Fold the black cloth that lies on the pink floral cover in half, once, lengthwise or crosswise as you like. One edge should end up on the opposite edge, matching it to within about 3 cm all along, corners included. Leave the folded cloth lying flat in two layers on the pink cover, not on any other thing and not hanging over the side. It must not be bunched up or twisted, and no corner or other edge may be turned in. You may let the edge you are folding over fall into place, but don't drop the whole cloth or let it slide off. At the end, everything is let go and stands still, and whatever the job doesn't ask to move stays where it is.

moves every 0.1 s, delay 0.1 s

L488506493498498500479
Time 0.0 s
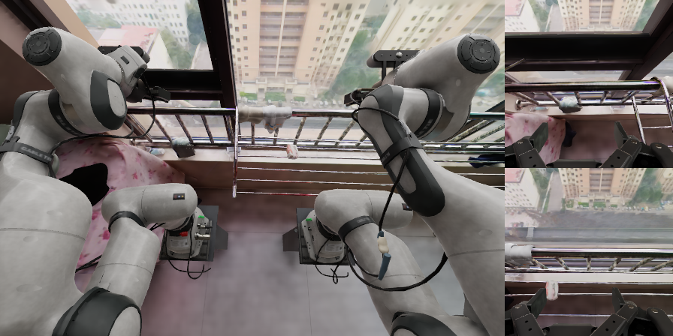C567 R592630364501587550600500498089e578585213 L416630368502587550600500496089e433584218

L475512487496496501479
L467515483495496502482
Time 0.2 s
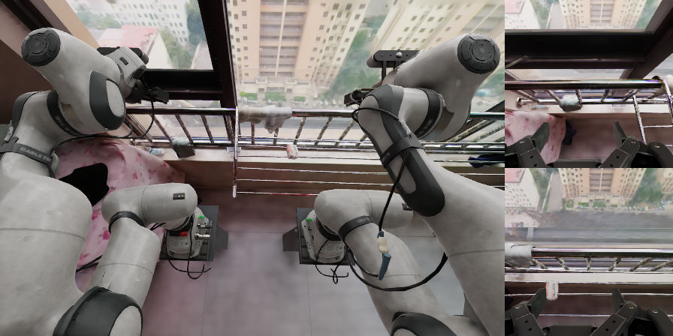C567 R592630364501587550600500498089e578585213 L411632365500588547600500499077e435584218

L481508489497498501492
L482508489497498501500
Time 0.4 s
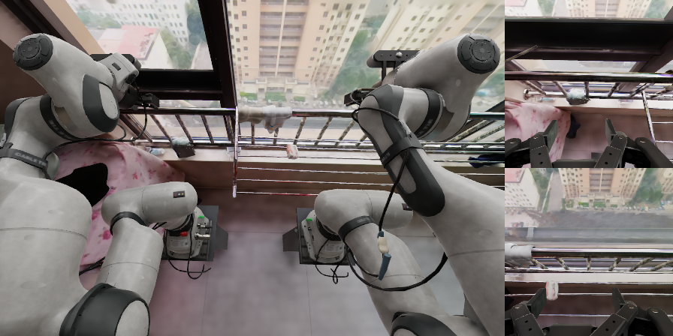C567 R592630364501587550600500498089e578585213 L406635363499590545600501501068e436584218

L476511486496497501500
L468515482495495501500
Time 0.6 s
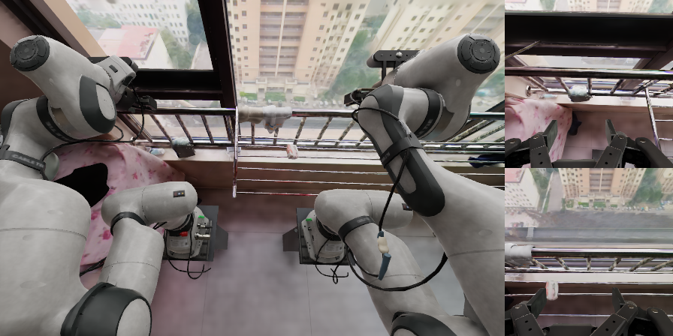C567 R592630364501587550600500498089e578585213 L402637360497591542600502504069e438584218

L480510489497497501500
L481509491497498502500
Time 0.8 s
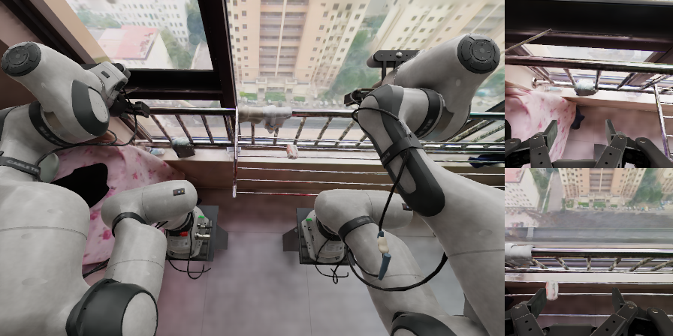C567 R592630364501587550600500498089e578585213 L397639357495592539600503506069e440584218

L476511488496497501500
L468515483495496501500
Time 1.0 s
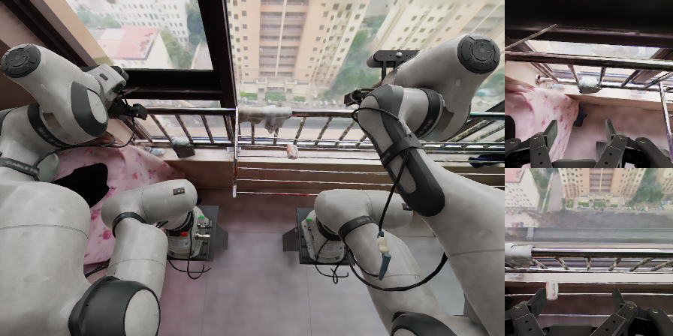C567 R592630364501587550600500498089e578585213 L392641354493593537600504509069e441583220

L479509489497498501500
L481509490497497501500
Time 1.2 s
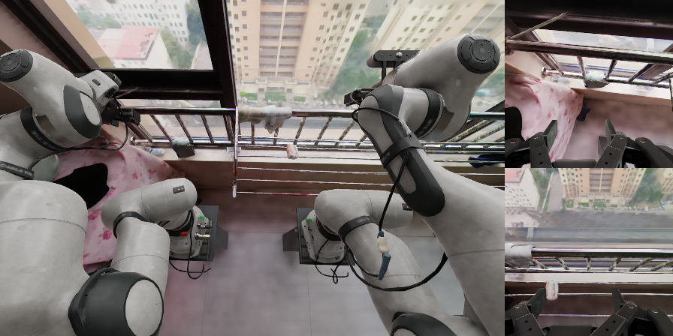C567 R592630364501587550600500498089e578585213 L387644352492594534599505511069e443582221

L476512487496496501500
L468515483495496501500
